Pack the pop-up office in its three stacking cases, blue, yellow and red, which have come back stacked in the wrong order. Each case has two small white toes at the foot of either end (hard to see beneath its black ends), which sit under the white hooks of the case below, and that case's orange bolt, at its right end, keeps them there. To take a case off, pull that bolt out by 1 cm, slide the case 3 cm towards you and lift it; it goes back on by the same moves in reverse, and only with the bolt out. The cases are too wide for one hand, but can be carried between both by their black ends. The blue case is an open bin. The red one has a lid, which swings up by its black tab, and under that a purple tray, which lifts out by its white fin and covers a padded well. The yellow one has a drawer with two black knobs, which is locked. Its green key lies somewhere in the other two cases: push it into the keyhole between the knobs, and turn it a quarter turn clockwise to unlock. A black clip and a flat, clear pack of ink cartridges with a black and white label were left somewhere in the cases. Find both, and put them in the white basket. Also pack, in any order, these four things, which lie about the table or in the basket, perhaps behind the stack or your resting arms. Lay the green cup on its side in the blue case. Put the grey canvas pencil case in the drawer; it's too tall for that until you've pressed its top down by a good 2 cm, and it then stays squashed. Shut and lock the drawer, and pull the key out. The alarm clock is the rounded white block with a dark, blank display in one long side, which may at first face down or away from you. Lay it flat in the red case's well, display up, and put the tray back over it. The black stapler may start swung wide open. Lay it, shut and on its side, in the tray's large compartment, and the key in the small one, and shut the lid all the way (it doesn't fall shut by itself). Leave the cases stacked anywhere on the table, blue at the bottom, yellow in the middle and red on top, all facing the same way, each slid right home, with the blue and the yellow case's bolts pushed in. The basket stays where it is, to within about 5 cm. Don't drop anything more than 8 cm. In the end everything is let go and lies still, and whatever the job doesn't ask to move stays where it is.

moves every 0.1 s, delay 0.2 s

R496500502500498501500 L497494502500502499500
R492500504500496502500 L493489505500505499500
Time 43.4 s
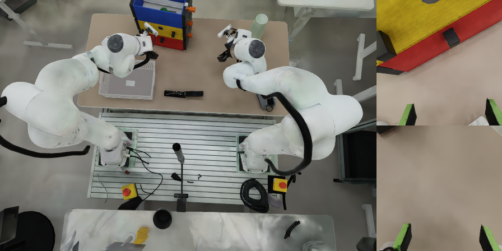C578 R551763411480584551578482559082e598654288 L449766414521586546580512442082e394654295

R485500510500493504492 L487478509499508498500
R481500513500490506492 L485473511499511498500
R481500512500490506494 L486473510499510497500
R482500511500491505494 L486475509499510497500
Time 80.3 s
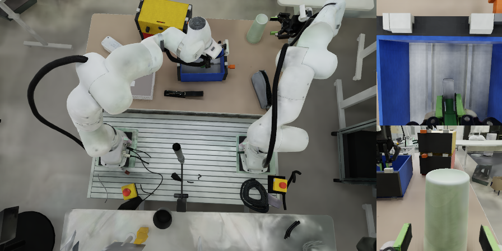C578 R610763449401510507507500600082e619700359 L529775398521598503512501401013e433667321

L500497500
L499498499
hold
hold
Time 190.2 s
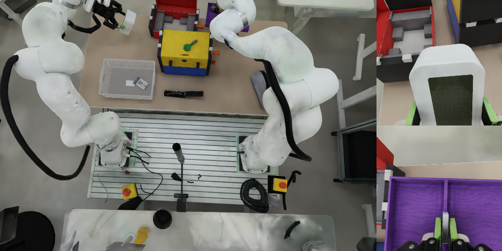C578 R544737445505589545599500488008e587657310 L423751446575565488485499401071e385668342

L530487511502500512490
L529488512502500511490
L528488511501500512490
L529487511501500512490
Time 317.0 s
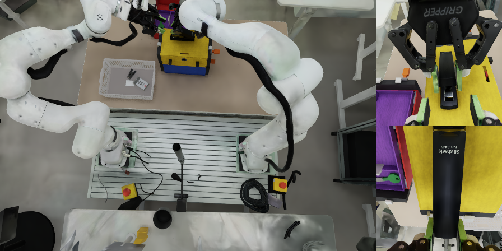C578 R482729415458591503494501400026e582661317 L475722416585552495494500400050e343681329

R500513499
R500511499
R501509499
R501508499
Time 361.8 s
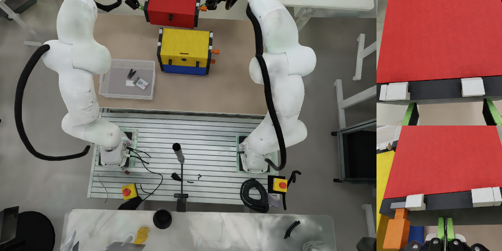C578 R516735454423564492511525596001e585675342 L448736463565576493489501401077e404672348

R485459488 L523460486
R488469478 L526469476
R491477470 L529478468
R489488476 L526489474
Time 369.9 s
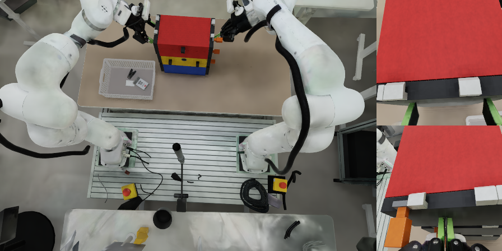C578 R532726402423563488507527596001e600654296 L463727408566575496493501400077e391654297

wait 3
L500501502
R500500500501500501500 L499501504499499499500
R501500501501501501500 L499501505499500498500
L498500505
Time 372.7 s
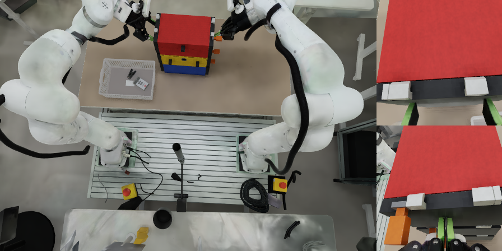C578 R532726405422562490508526596001e600654297 L464728412566575495492500400077e393654301

hold
hold
hold
hold
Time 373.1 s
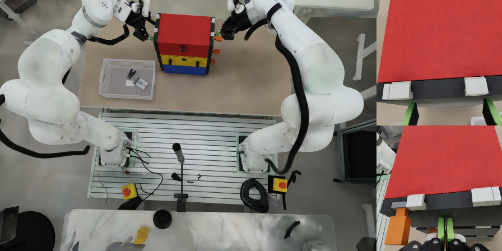C578 R532726405422562490508526596001e600654297 L464727412567574495492500400077e393654301

R501501500 L498499500
R503501500 L495499500
R511498500 L484495501
R519495499 L474492501
R523496496502500500500 L465487498500499504500
R522498493503500500500 L465486496500498507500
R520501491504500501500 L465485496499497509500
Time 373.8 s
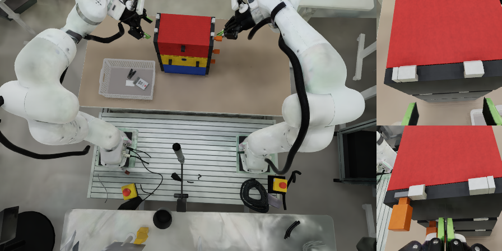C578 R538724405422562490508525597001e601654295 L455724413566575495492500400077e391654299

R516513489507500502500 L464488496499496510500
R511526486510501503500 L462490496499495512500
R506535483510502503500 L463491494499494513500
R505531484510502503500 L463490494499495513500
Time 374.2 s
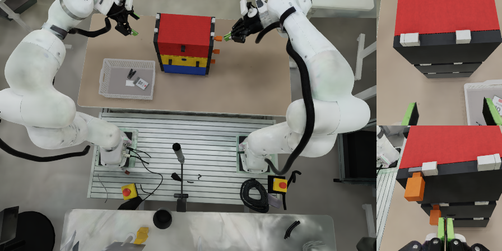C578 R543727402421561494507518598001e603654290 L443719412558582498497500400077e390654296

R505525486510501503500 L463490495499495513500
R505526486510501504500 L463490495499495513500
R498517491506500502500 L464490494499494513500
R491507496 L463490494499494513500
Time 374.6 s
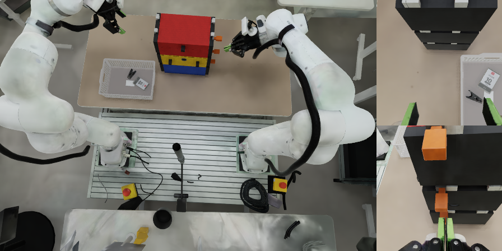C578 R545741395418557505508502600001e606654283 L427714411541591501505499400077e389654291

R485500501 L463490495499495513500
R489502501 L477494497500497508500
R493503500 L492499498500499503500
R494501500 L499503499
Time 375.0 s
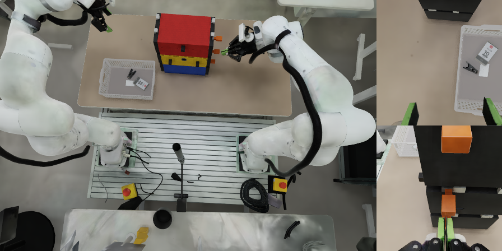C578 R541743394418556506507501600001e606654282 L415709410526596503511500401077e389654289

R492500500 L498502500
R492501501 L498500500
R492501501 L498500500
R495501501
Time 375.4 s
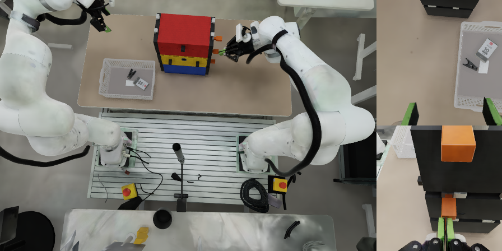C578 R539742394417556506507500600001e605654283 L415710410526596503510500401077e389654289

R498500500
R498500500
R498500500
R502499500
R505498500
R515495499
R524493498
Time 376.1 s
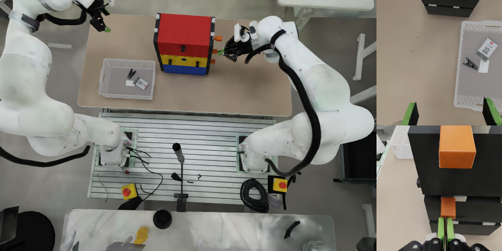C578 R538742395418556506508500600001e605654282 L414710410526597503511500401077e389654289

R526491497500500500521
R522491497500500500521
R519492497500500500538
R521492497500500500529
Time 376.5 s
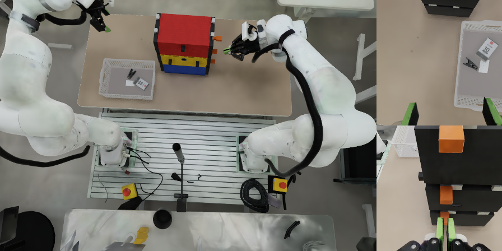C578 R546739394417556507508500600013e607654280 L414710410526597503511500401077e389654289

R519492497500500500540
R516493498500500499531
R512495498500500499522
R508497498499500499513
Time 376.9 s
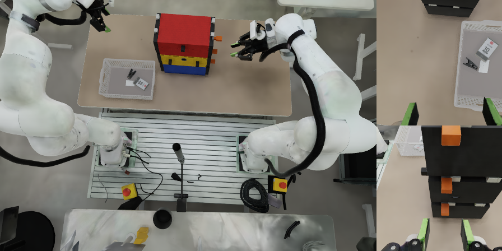C578 R553735394417555507508499600049e608655277 L414710410526597503511500401077e389654289

R507498498499500500524
R508498499500499499520
R510497499500500500518
R509497498500500500508
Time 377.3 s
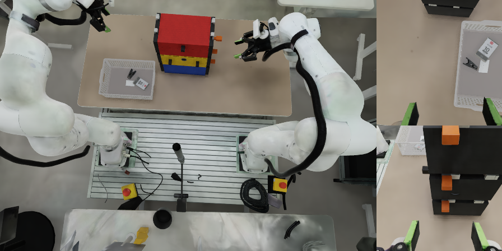C578 R556734393417556507508500600074e608655276 L414710410526597503511500401077e389654289

R508497498
R507498498
R505499498
R503500498
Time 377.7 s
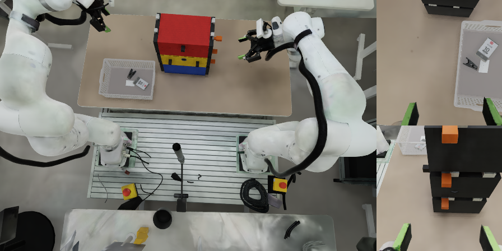C578 R558733393417555507508500600082e608655275 L414710410526597503511500401077e389654289

R502501498
R502501498
R502501498
hold
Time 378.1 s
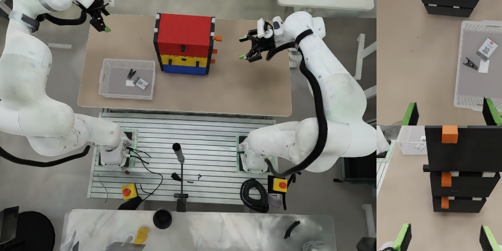C578 R558732393417555507508500600082e608655275 L414710410526597503511500401077e389654289

hold
hold
hold
hold
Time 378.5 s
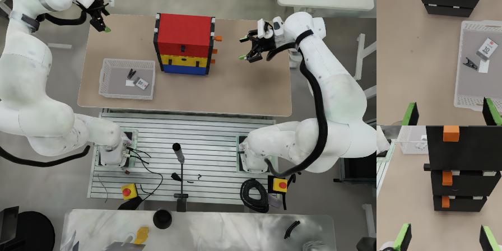C578 R559733393417556507508500600082e609655275 L414710410526597503511500401077e389654289

hold
hold
hold
hold
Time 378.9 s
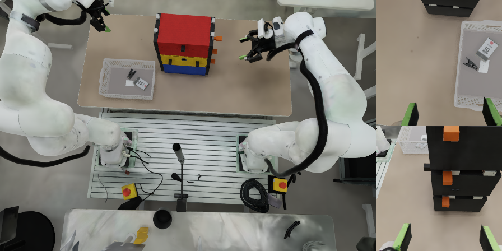C578 R559733393417556507508500600082e609655275 L414710410526597503511500401077e389654289

hold
hold
hold
hold
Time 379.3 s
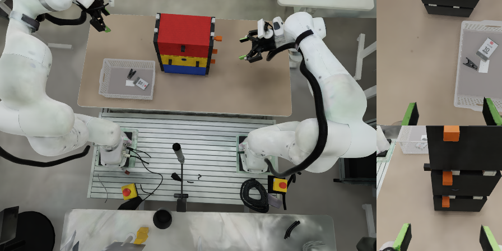C578 R559733393417556507508500600082e609655275 L414710410526597503511500401077e389654289

hold
hold
hold
hold
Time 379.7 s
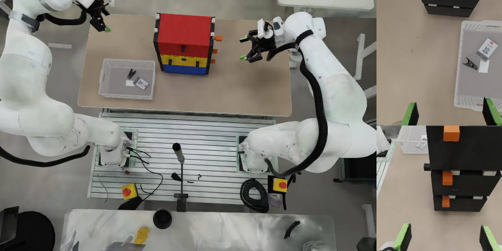C578 R559733393417556507508500600082e609655275 L414710410526597503511500401077e389654289

done
